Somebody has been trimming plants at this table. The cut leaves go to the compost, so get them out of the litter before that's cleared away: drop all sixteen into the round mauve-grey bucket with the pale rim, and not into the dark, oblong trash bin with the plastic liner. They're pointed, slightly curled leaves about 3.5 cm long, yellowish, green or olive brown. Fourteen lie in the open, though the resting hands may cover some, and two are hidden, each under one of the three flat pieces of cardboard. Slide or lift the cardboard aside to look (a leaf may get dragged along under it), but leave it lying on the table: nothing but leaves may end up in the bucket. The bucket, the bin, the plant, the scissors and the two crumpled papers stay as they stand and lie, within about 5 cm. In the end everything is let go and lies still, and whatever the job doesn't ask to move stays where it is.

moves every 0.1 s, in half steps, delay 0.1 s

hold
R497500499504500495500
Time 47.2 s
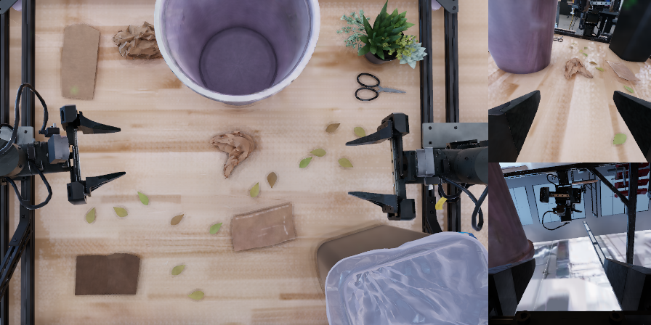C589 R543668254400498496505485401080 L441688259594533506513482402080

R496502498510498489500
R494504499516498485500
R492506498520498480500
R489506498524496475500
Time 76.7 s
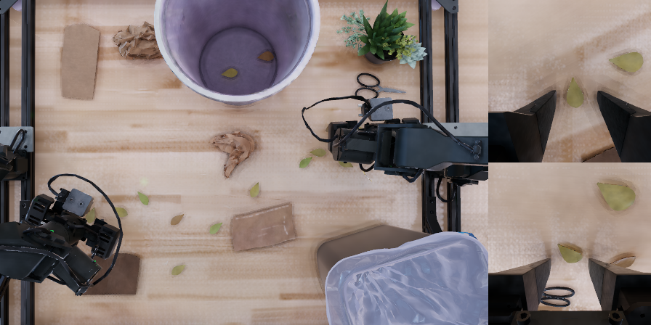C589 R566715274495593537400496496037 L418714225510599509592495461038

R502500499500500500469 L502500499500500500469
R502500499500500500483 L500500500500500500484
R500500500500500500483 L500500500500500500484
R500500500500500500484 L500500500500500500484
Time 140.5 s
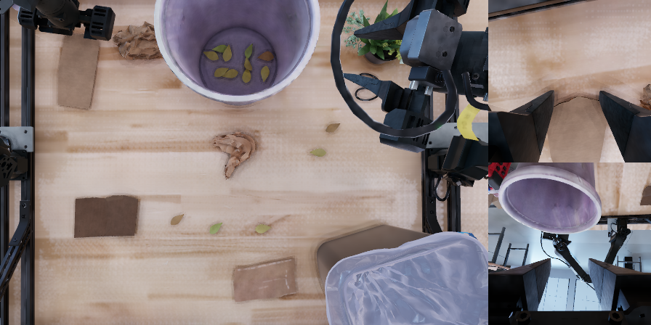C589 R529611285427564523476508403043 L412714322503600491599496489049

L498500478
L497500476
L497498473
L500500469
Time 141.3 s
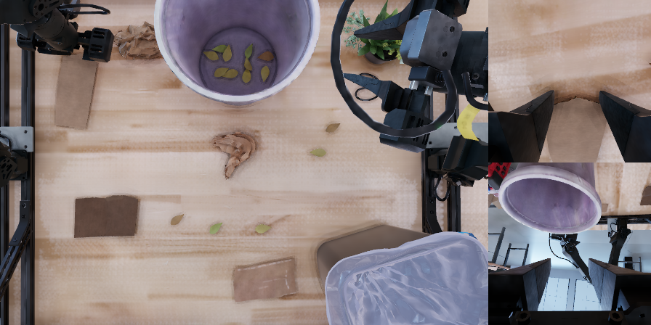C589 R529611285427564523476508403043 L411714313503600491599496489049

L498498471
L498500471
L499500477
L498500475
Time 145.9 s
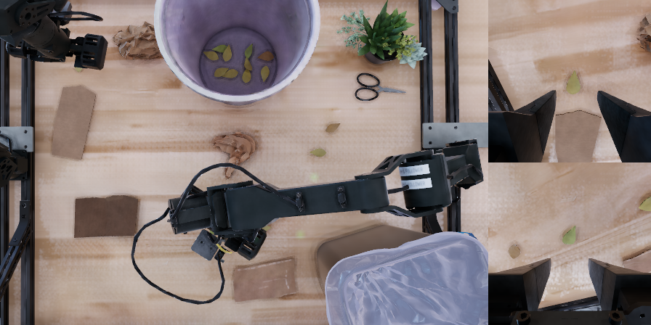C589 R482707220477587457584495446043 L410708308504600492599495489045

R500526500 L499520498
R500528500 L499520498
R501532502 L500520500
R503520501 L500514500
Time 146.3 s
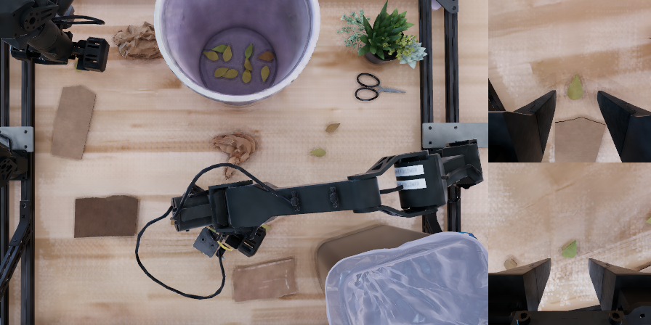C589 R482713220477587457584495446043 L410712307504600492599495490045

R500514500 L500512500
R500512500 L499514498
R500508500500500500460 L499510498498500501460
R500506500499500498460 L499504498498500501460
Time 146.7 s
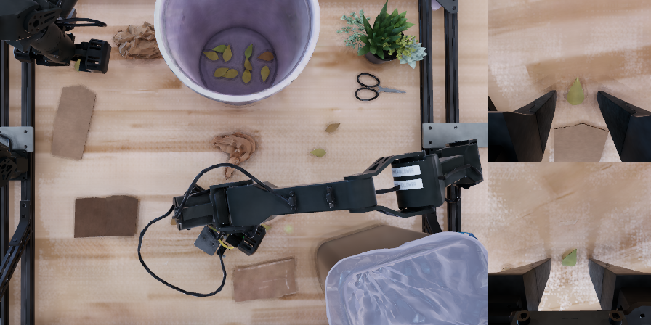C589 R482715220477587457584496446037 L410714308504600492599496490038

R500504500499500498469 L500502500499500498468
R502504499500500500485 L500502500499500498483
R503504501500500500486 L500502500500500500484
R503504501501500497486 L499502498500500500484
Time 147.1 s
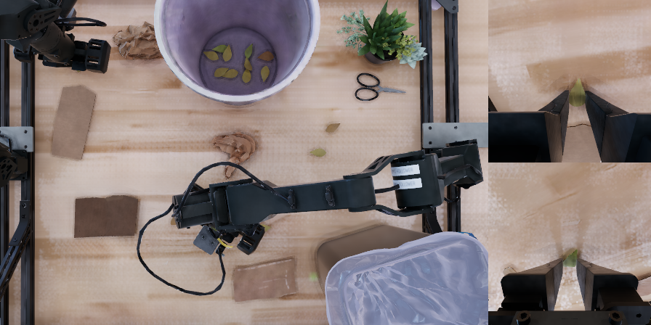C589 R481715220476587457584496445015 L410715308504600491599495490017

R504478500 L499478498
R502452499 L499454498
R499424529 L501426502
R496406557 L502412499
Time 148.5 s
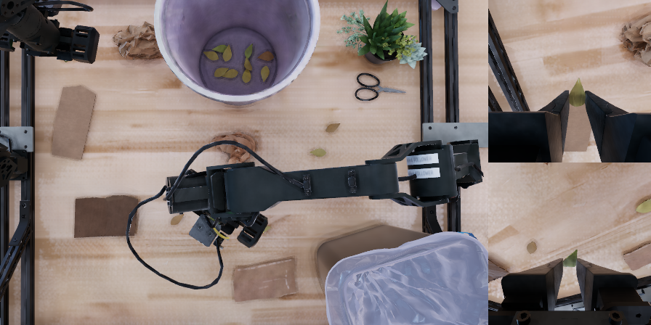C589 R482698227476587458582496443015 L410696308506600494599494488016

R506394520505528511490 L506398501517512482490
R512394542505532511490 L521398503519512481490
R519404559505532508490 L534404502517512482490
R525414572506532510490 L552414503517512482490
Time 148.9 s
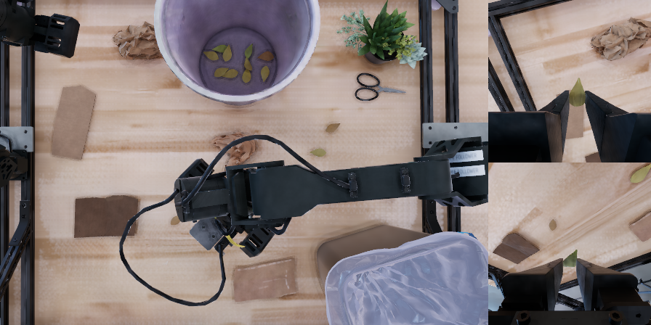C589 R483678233462586467570503428015 L413677309517598504596484479016

R528420577505532511490 L559420503517510482490
R530430585505530511490 L569430501517510482490
R531432589505530511490 L575432502517510482490
R533438593505532508490 L583436504517512482490
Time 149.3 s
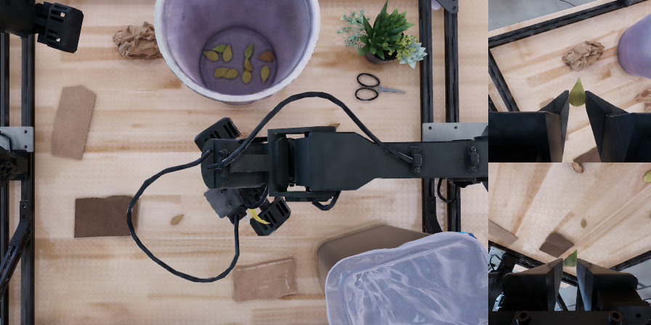C589 R490660252449584482550512414015 L428660309531594515591475468016

R533438593505532508490 L588438504517512482490
R533438593505532511490 L592440503519512481490
R533438593505530511490 L598440504519512481490
R533438593505530511490 L599438506520512480490
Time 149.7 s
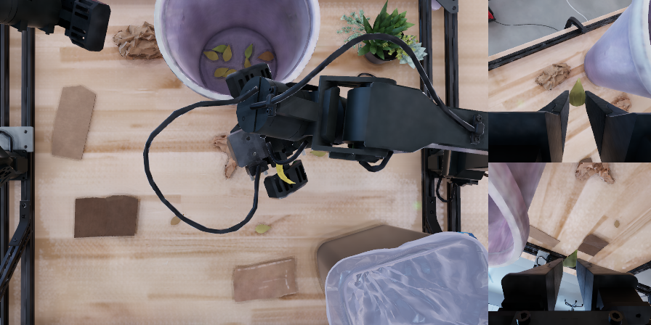C589 R496649268441581495532517407015 L444650310543588522585469458016

R535438592505532511490 L599438503519512481490
R536436593505532511490 L598440502519512481490
R534438595505532511490 L598440504519512481490
R533438593506532510490 L598440504520512480490
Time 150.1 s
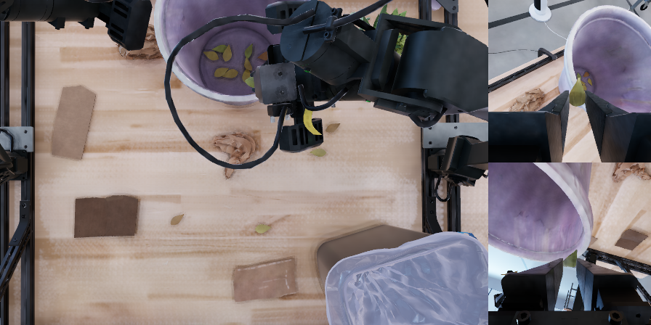C589 R503637286436576511509522403015 L464638311556578528577464446016

R533438593506532510490 L599438503520514480490
R529448576505526508490 L582448502515510483490
R524458563503520508490 L566458503513508487490
R513478532500510504518 L535480504507504493516
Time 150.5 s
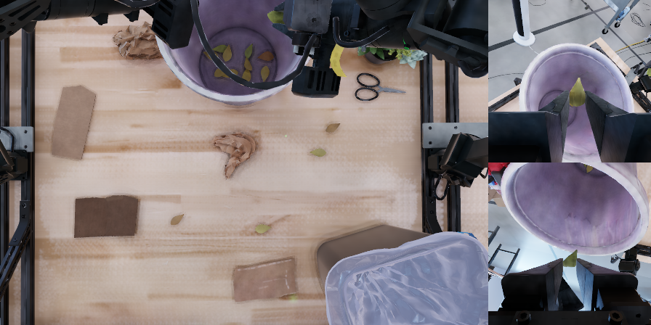C589 R510625303435571527488525404015 L482628311568566532567462436016

R505492511500504500518 L513494501503502498516
R499502498500500500515 L499502503500500500514
hold
hold
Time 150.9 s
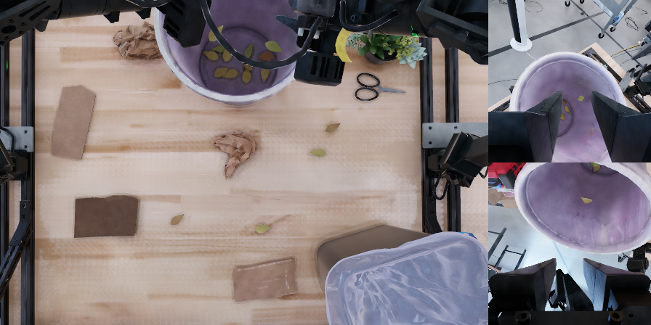C589 R511624306435571529486525404031 L485626312569564533566462434031

R502496499
hold
R520480475497500507512 L496480467496502493512
R535460447491498513512 L489460438489504486512
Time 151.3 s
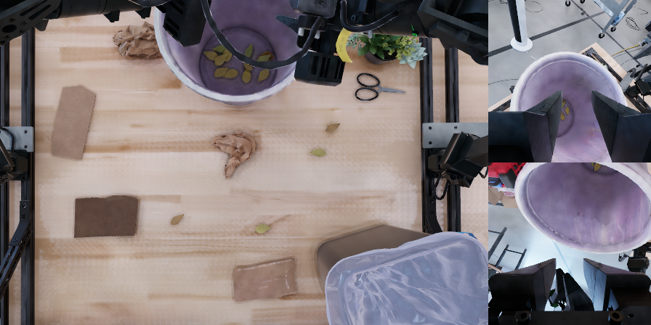C589 R512623305435570529485525404034 L485626311570564532565462434034

R549444428488496519508 L484444411484506479508
R554438421488496522500 L482442405483506477500
R556440420488496519500 L483440402483506477500
R556440420488496519500 L484438404483508477500
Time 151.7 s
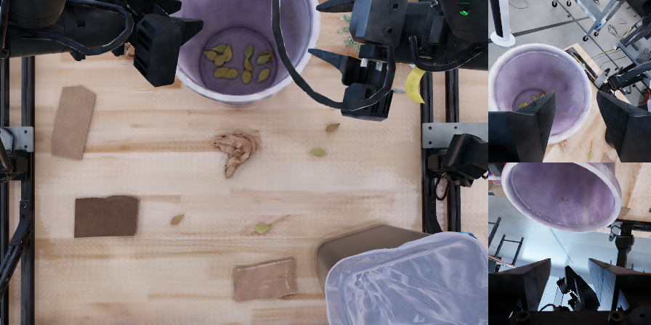C589 R521612291426563523484517403043 L482615294579556524557448437043

R556440420487498520500 L481438403483508477500
R556438420488498522500 L483438402483506477500
R534462452492498514500 L489464441489504486500
R512488485 L496488483495500496500
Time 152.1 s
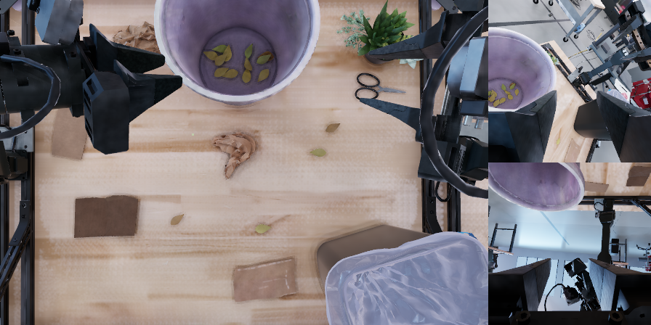C589 R532600276417553517484506402043 L479602275588546515545433441043

hold
hold
hold
hold
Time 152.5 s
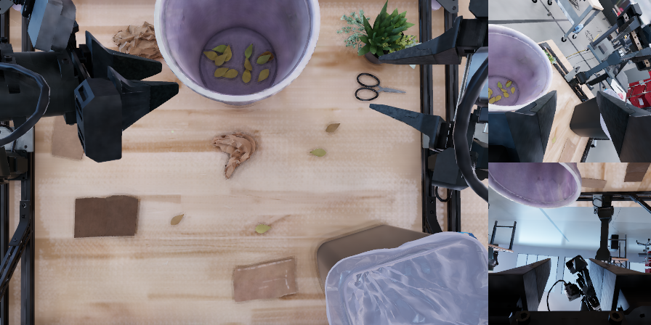C589 R532600275417553517484506401043 L479602274588546515545432442043

R497506499501500497500
R491516501500500496500
R483530499497498492500
R475550502498498489500
R469566500496498486500
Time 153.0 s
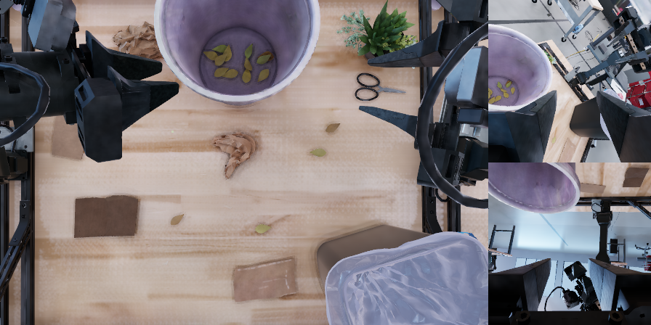C589 R530604275419556516485506401043 L479602274588546515545432442043

R467582497495496484500
R468594494495496482500
R471612492496494479500
R477622491495496477500
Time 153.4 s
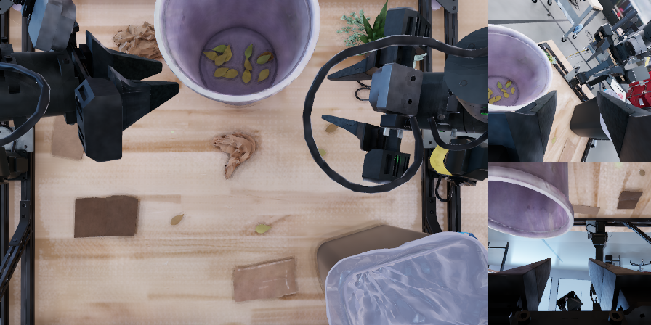C589 R523625274427567511488504401043 L479602274588546515545432442043

R485634488493496478500
R494640487493494478500
R506646484494494475500
R517646482494494475500
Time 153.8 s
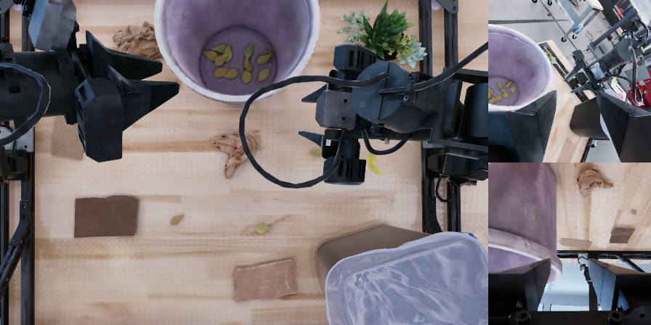C589 R521649272437577507491501400043 L479602274588546515545432442043

R529644482495496477500
R539638483495496477500
R545628481496496479500
R549616481497496481500
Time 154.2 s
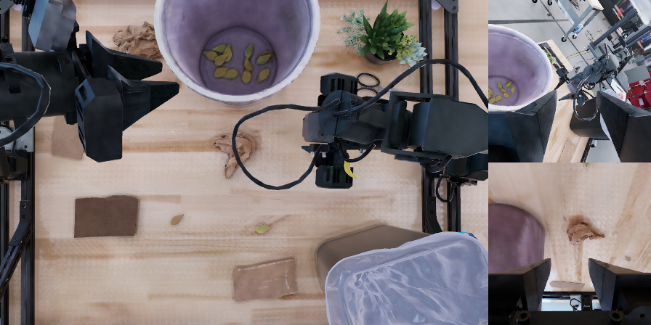C589 R528677269451587502495499400043 L479602274588546515545432442043

R553602483496498483500
R550586485496498486500
R543570489497498488500
R532548491499498491500
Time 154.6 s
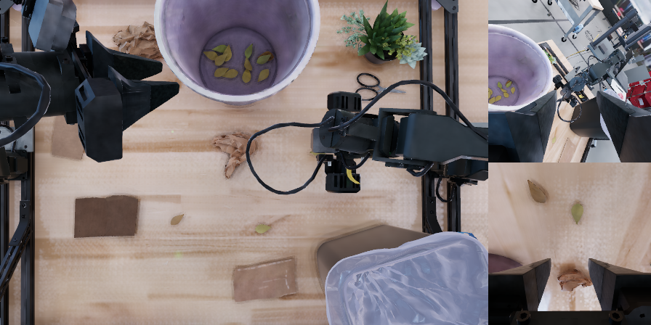C589 R538696265461592499496497400043 L479602274588546515545432442043

R520526494
R508510497
hold
hold
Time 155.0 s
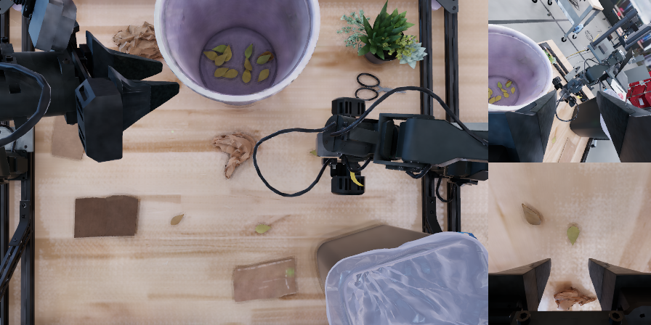C589 R542701264463593498497497400043 L479602275588546515545432442043

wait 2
L510518494498502504500
L533562470492506514500
L557630440487510532500
L565692409483514548500
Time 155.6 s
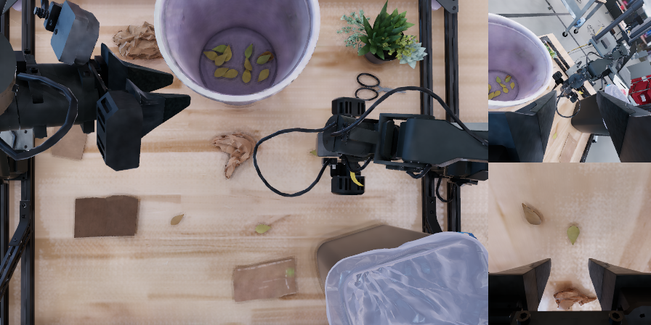C589 R542701264463593498497497400043 L485614269583555510550435443043

L553734381485516562500
L518760361491516567500
L476770354497516570500
L436756365506516569500
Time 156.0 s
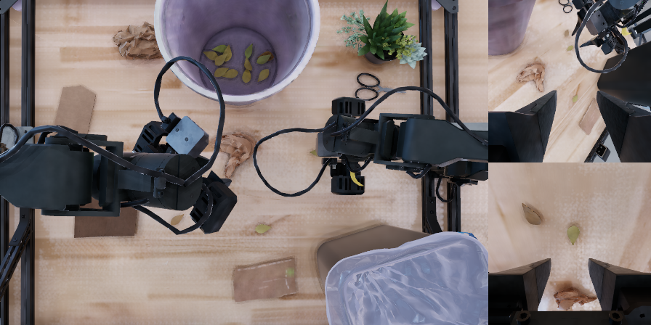C589 R542701264463593498497497400043 L488664242550586497568458440043

L406726389512514564500
L394684418514512552500
L407634450515508538500
L439578475511506521500
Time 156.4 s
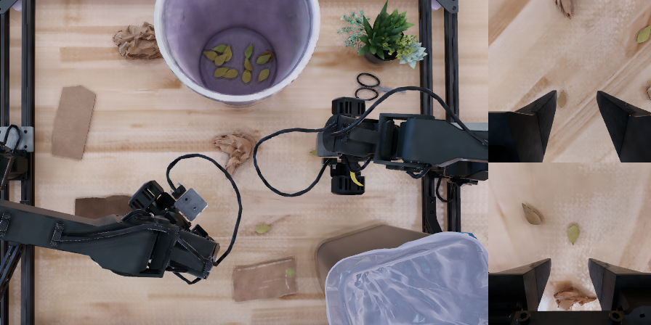C589 R542701264463593498497497400043 L470699225518598502573489432043

L475530490505502508500
L497504499
hold
hold
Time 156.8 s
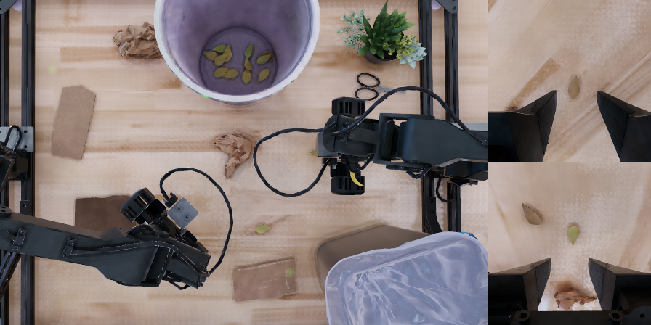C589 R542701264463593498497497400043 L465706223512599506572496431043

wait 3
R499512498 L499508498
R498524497 L500516500
R498530497 L499522498
R499530498 L497520499
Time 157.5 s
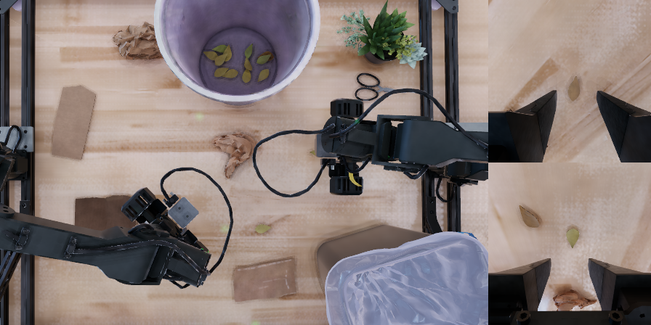C589 R541704264463593498497497400043 L465708223512599506572496431043

R499532498 L499520498
R499522498 L499516498
R501522497 L499514498
R500526500 L500514500
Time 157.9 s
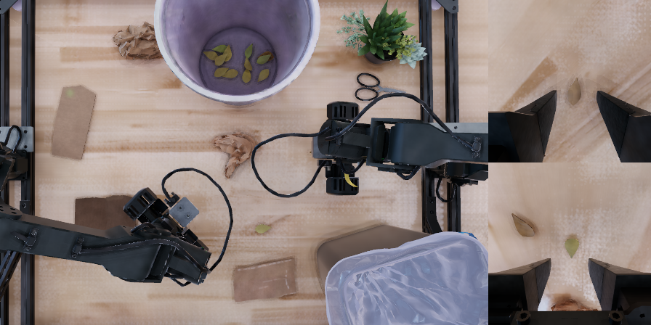C589 R541709263463593498497497400043 L465711223512599506572496431043

R500532500 L500516500
R500520500 L498512501
R502514499 L498512501
R502514499 L498512501
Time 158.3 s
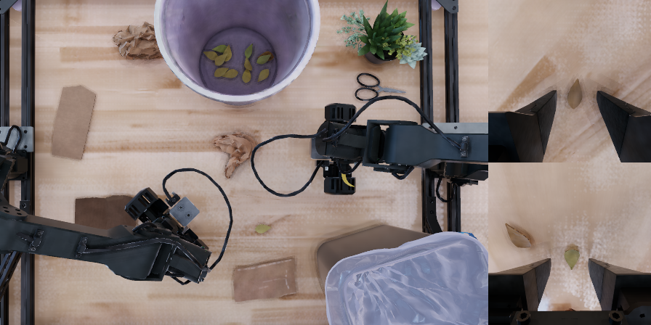C589 R541714263463593498497497400043 L464714223512599506572496431043

R500510500499500498460 L500508500500502500460
R500504500499500498460 L500504500498502501460
R500500500500500500469 L498502501498500501469
R502502499500500500485 L497502499500500500486
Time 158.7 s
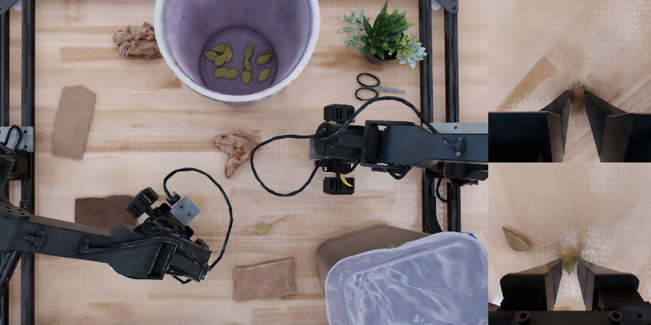C589 R541715263463593498497496400016 L465715223512599506572495431015

R502502499500500500485 L497502499501500502486
R500500500500500500485 L497502499501500502486
R503478501 L498476501
R501454502 L498452501
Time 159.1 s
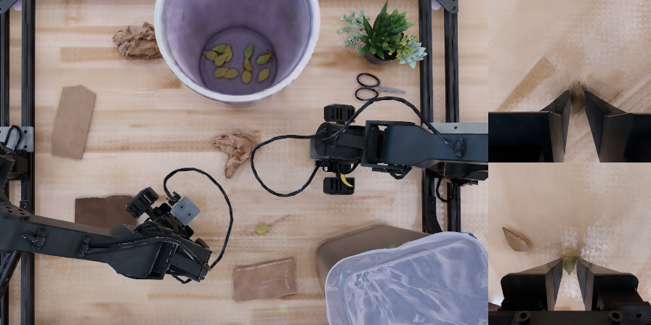C589 R541714263463593498497497400016 L464714223512599506572496431014

R497426499 L501424528
R499412498 L501410554
R498442501 L501442542
R500480500 L501478513
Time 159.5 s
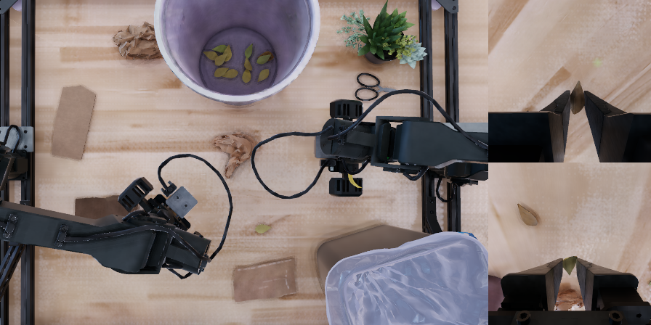C589 R541701263464593498497496400016 L464701230511599506572496431014

hold
hold
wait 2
R500470500502500503490 L502470499501500494490
R498442501505500504490 L502442499502500489490
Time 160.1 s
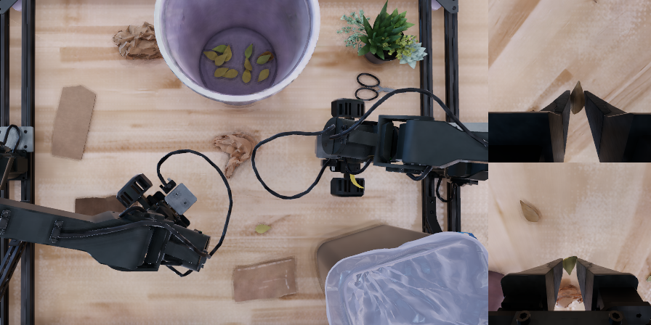C589 R541699263463593498497497400015 L465699230512599506572495431014

R496406500508502509490 L505406508505498482490
R498390501509504511490 L507390519507498481490
R499390503509504511490 L512388542508498479490
R498398504508502509490 L517398560508498479490
